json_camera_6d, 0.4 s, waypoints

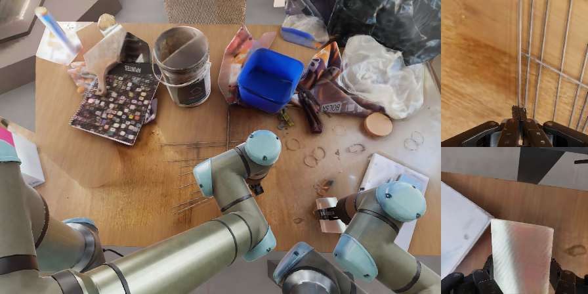R 346 214 718, 1 36 93, -100 8 -2, 65. L 94 114 769, 1 37 93, -40 -85 34, 3. Camera 794, -1 -36 -93
{"right": {"position": [0.346, 0.214, 0.718], "rotation": [0.086, 0.928, -0.363, -0.996, 0.083, -0.023], "gripper": 0.065}, "left": {"position": [0.094, 0.114, 0.769], "rotation": [-0.915, 0.378, -0.142, -0.404, -0.850, 0.338], "gripper": 0.003}}

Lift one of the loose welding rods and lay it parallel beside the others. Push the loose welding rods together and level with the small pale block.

{"right": {"position": [0.346, 0.214, 0.718], "rotation": [0.086, 0.928, -0.362, -0.996, 0.082, -0.025], "gripper": 0.048}, "left": {"position": [0.100, 0.129, 0.778], "rotation": [-0.935, 0.333, -0.122, -0.355, -0.869, 0.345], "gripper": 0.017}}
